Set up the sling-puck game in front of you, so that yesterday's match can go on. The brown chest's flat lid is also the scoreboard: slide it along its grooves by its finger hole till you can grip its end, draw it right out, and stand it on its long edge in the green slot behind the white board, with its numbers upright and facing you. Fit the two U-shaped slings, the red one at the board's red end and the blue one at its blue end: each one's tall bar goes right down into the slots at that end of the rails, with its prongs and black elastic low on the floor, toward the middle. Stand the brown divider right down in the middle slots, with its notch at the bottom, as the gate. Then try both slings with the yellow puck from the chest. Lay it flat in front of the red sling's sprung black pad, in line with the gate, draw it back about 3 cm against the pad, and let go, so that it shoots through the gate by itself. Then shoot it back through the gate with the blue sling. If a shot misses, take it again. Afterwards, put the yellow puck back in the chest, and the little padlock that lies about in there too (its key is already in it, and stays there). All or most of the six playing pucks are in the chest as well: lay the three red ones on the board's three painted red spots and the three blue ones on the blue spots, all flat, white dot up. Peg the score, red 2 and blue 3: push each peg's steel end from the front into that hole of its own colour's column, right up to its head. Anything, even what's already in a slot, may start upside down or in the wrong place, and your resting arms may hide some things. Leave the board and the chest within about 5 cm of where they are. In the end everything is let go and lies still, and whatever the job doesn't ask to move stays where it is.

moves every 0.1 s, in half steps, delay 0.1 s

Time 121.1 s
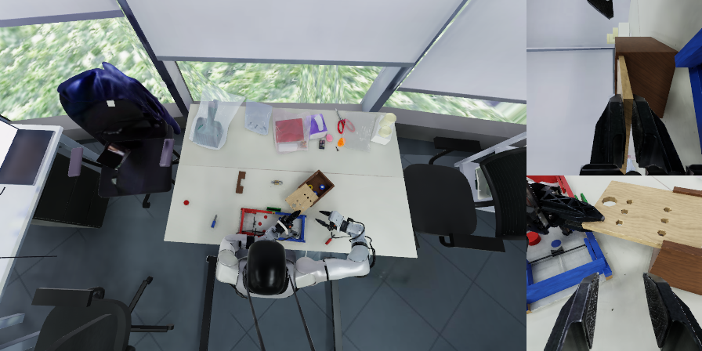C571 R564761291424548544551502586036e583709242 L544765297577501564499600500007e465757260

L500490483502504497494
L498490482503506495494
L495490479503506495494
L493488478503506495494
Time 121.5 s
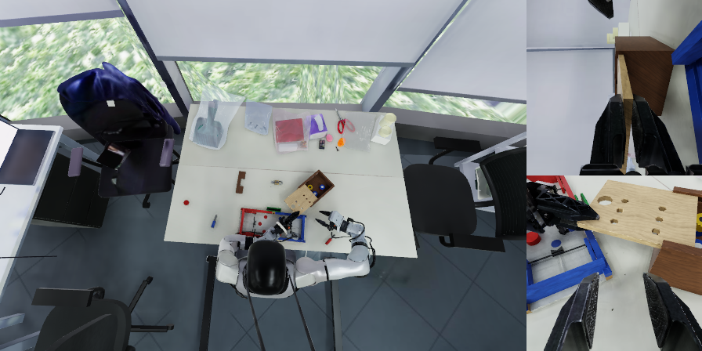C571 R564761291424548544551502586036e583709242 L543765296577501563499600500007e463757260

L497488480502504497494
L498488482
L497490480
L495490479503504495494
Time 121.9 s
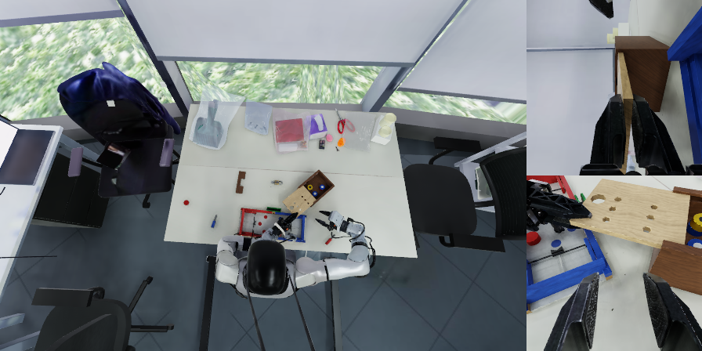C571 R564761291424548544551502586036e583709242 L541765294577501563499600500007e461757259

L497490480503504495494
L497490480502504497494
L495488479
L493490478
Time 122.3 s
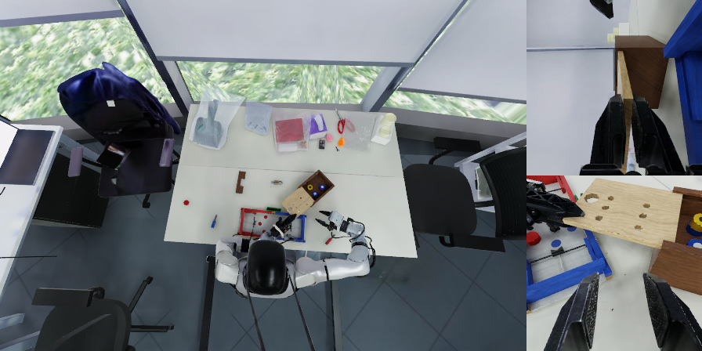C571 R564761291424548544551502586036e583709242 L539765293577501563499600500007e460758258

L497490480502504497494
L497490480503504495494
L497490480502504497494
L493490478502504497494
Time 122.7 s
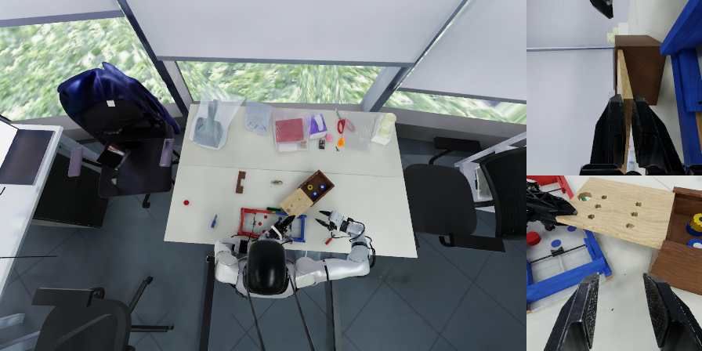C571 R564761291424548544551502586036e583709242 L537765291578501563499600500007e458758257

L495490482
L497496490
L499498494
L499498494
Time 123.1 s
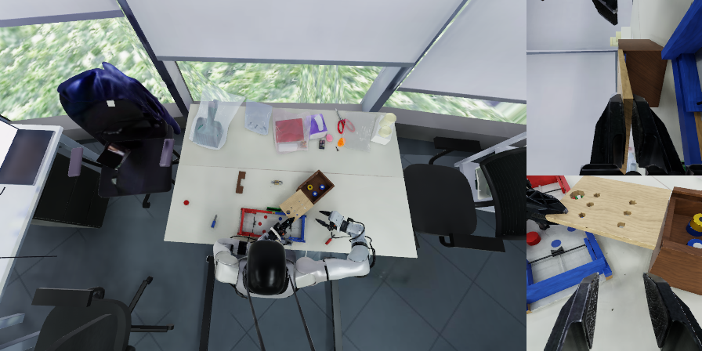C571 R564761291424548544551502586036e583709242 L537764289579499562500600501007e457758256

L499498494
L501498496
hold
hold
hold
L501500496
L501500496
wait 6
L493484503
L485468507
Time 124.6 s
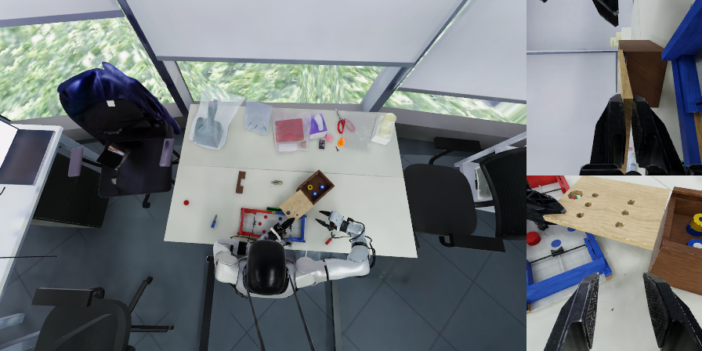C571 R564761291424548544551502586036e583709242 L537763289579499562500600501007e456757257

L478456511495502497494
L474452516491504496494
L472464515477510491494
L474476513466514489494
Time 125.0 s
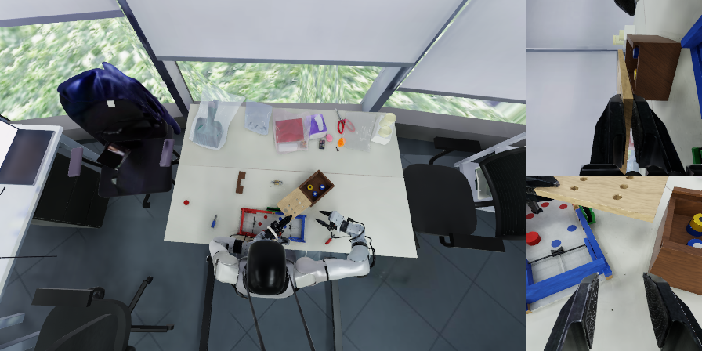C571 R564761291424548544551502586036e583709242 L532756291580501560502600496007e450754258

L475484512459516488494
L476482513459516486494
L478482511457518485494
L476486513457518485494
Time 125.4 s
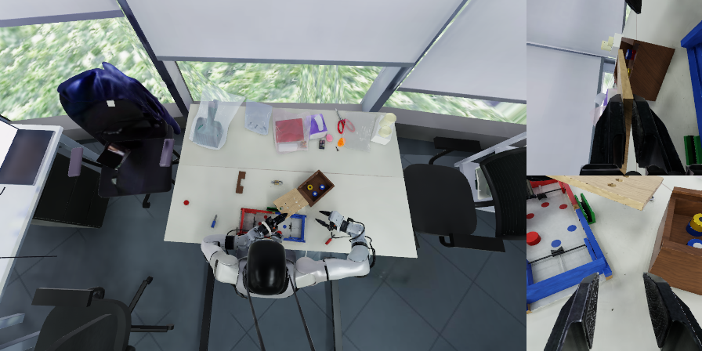C571 R564761291424548544551502586036e583709242 L527756292585510552506596472007e442749259

L476484513457518485494
L476482513459518486494
L473484518459516486494
L473482518459516486494
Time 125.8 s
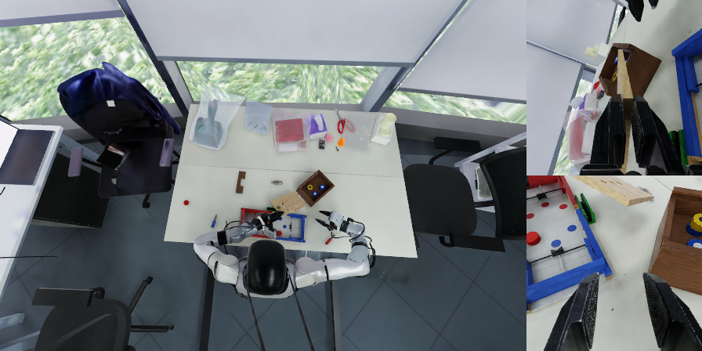C571 R564761291424548544551502586036e583709242 L523755293591515539508585448007e437744259

L472482519459514486494
L469480520460514484494
L468480521458514483494
L468478521458514483494
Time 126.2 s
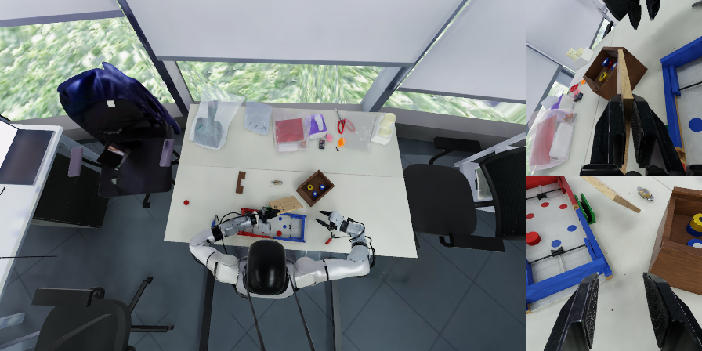C571 R564761291424548544551502586036e583709242 L518754294595517526507569428007e434740259

L468474524460514484494
L466474525460512484494
L466474525460512484494
L464474526460512484494
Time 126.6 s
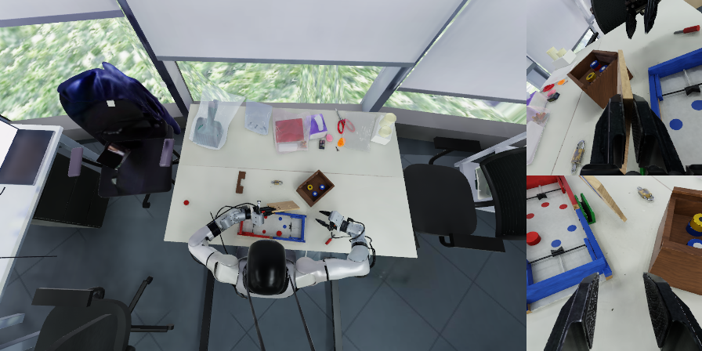C571 R564761291424548544551502586036e583709242 L514753296598516511502548412007e433739260

L464472526461512482494
L465470529461512482494
L463468528461510482494
L465468529461510482494
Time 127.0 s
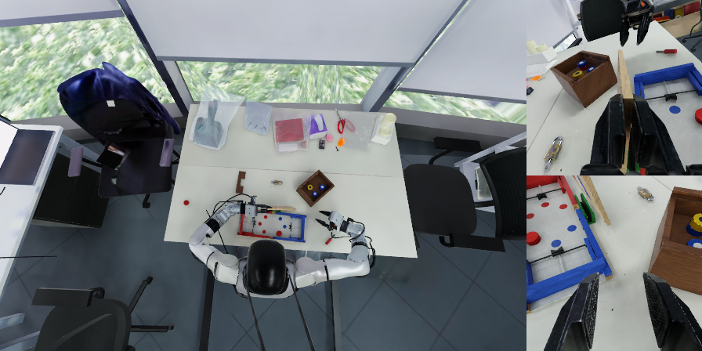C571 R564761291424548544551502586036e583709242 L509752297599511498495525403007e434738262

L463470528460510484494
L466472527463508484494
L472474526475504487494
L482482522486500488494
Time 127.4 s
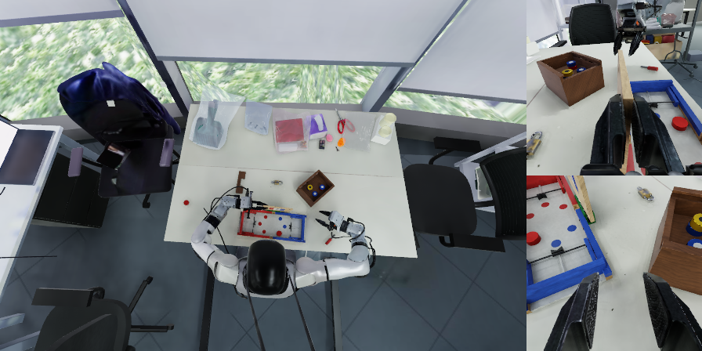C571 R564761291424548544551502586036e583709242 L505751299599504489489503401007e436739264

L486488520494498491494
L487492518497496493494
L487496518499496494494
L489498516499496492494
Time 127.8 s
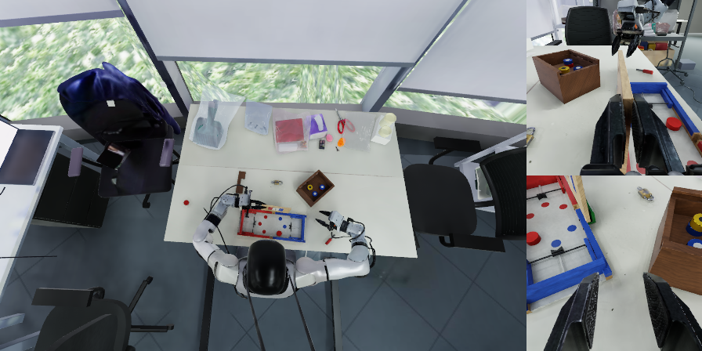C571 R564761291424548544551502586036e583709242 L504752300599502487487499401007e438740264

L490494515500496493494
L490490515501494496494
L490484515502496497494
L491484513501496496494
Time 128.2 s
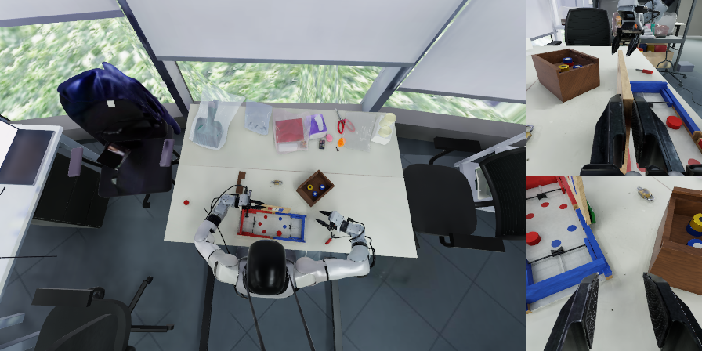C571 R564761291424548544551502586036e583709242 L504753300599501487487498401007e438741265

L491484513501496496494
L492484514502494494494
L492484514502494494494
L491484516503494495494
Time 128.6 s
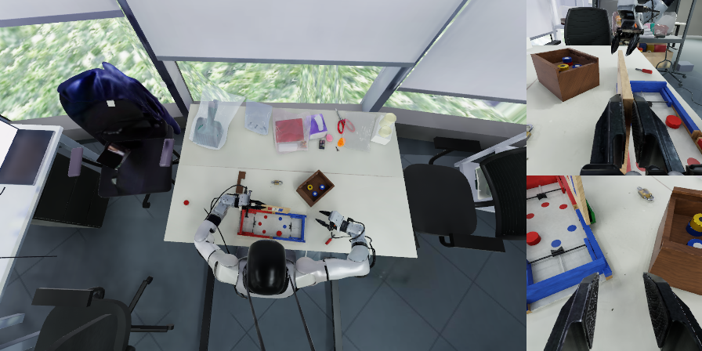C571 R564761291424548544551502586036e583709242 L504754300599501487487498401007e438741264

L492482514503496495494
L492482514502496497494
L492482514501496496494
L492482514501494496494
L492482514503494495494
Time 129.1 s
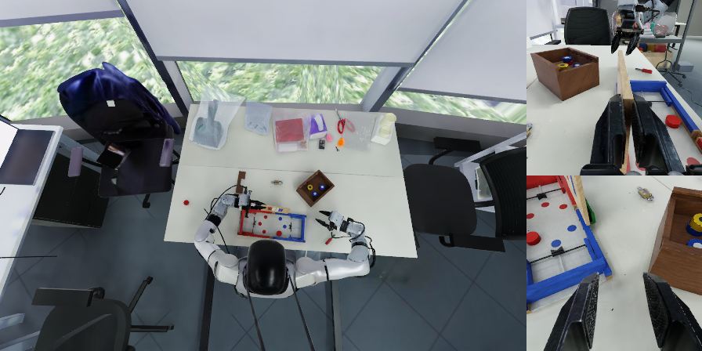C571 R564761291424548544551502586036e583709242 L504754299599501487487497401007e438741264

L492482514503496495494
L491484516503496495494
L491484516503496495494
L492482514503496495494
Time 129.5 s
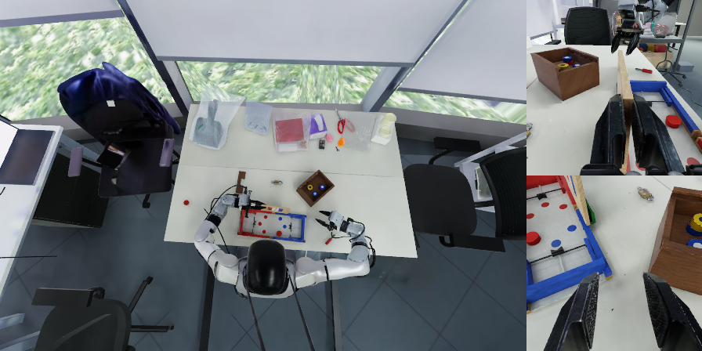C571 R564761291424548544551502586036e583709242 L504754300599501487487497401007e438741264

L492480514503494495494
L492480514503494495494
L492482514503496495494
L491484516502496497494
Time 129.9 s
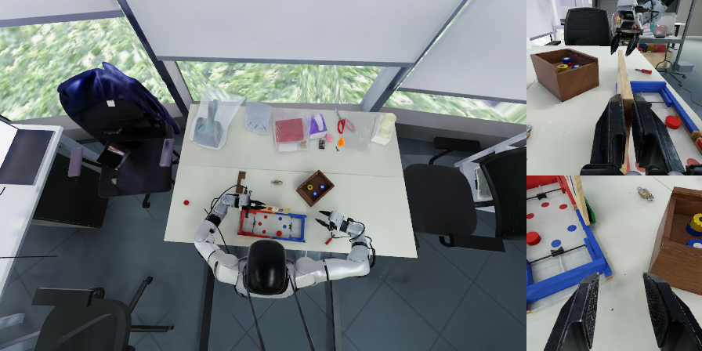C571 R564761291424548544551502586036e583709242 L504754299599501487487498401007e438741264

L490484518502494497494
L491482516503496495494
L492482514503496495494
L492482514503496495494
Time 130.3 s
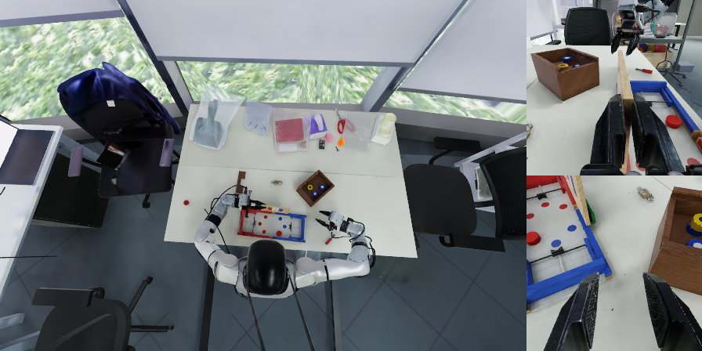C571 R564761291424548544551502586036e583709242 L504754300599501487487497401007e438741264

L491480516503494495494
L491480516503494495494
L492480514503496495494
L491482516503496495494
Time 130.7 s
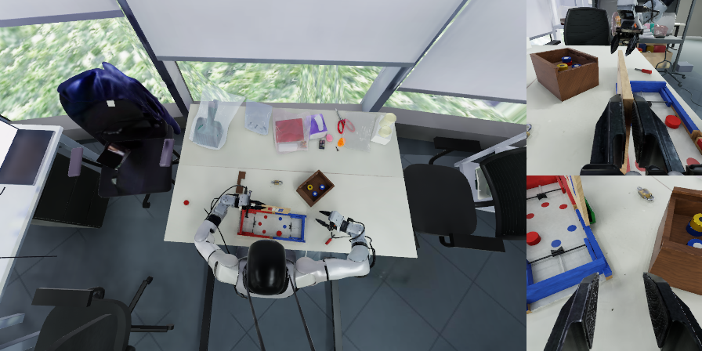C571 R564761291424548544551502586036e583709242 L504754299599501487487497401007e438741264

L491482516503494495494
L491482516503494495494
L492480514503494495494
L491482516503494495494
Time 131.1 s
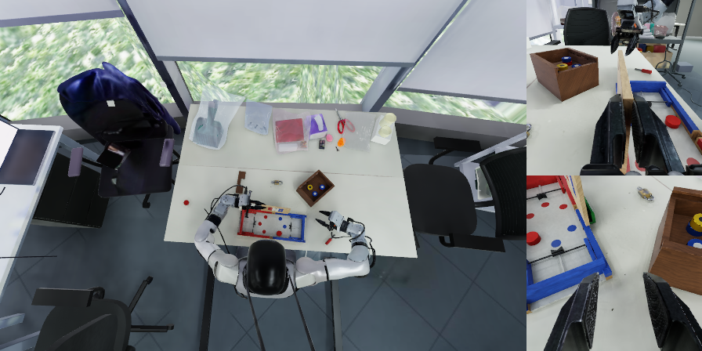C571 R564761291424548544551502586036e583709242 L504754299599501487487497401007e438741264

L491482516503496495494
L491482516502496497494
L491482516502494497494
L492480514503496495494
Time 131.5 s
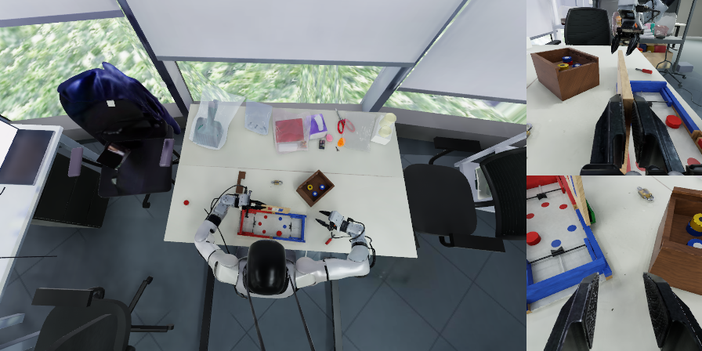C571 R564761291424548544551502586036e583709242 L504754300599501487487497401007e438741264

L492480514503496495494
L491482516503494495494
L491482516503494495494
L491480516503494495494
L491482516503496495494
L491482516503496495494
L491482516503494495494
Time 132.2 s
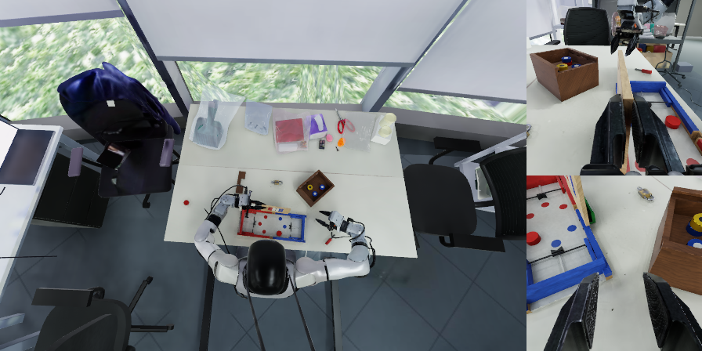C571 R564761291424548544551502586036e583709242 L504754300599501487487497401007e438741264

L491480516503494495494
L491480516503494495494
L490482515503494495494
L490482515503494495494
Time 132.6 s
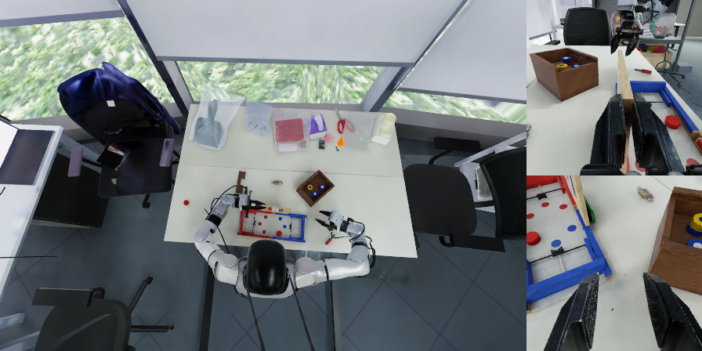C571 R564761291424548544551502586036e583709242 L504754299599501487487497401007e438741264

L490482515503496495494
L491482516503496495494
L491482516503494495494
L491480516503494495494
L491480516503494495494
L491480516503494495494
